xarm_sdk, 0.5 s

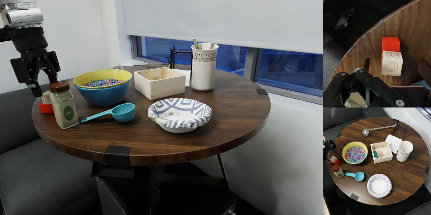R 325 136 61, 3 -14 -99, 80 59 -6, 74. Camera 152 -479 258, 65 64 -42, 69 -72 -3
arm.set_servo_cartesian([325.5, 135.7, 61.3, -176.6, 7.2, 127.0])
arm.set_gripper_position(718)

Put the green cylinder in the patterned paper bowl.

arm.set_servo_cartesian([422.0, 97.0, 138.7, -176.8, 2.7, 138.7])
arm.set_gripper_position(721)
